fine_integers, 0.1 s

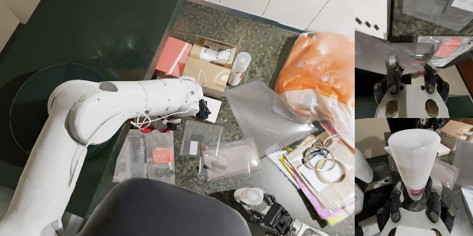R 244 -237 97, 40 89 -23, 91 -41 0, 55. L 425 94 75, -7 18 -98, -93 -36 0, 48. Camera 184 -8 987, 27 8 -96, 29 -96 0
24371,-23660,9721,-17133,-11056,-13575,5454,42509,9441,7452,-24871,17163,2523,4787

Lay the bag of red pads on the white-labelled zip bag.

24372,-23661,9722,-17147,-11074,-13576,1394,42498,7254,7787,-24899,17304,2193,536
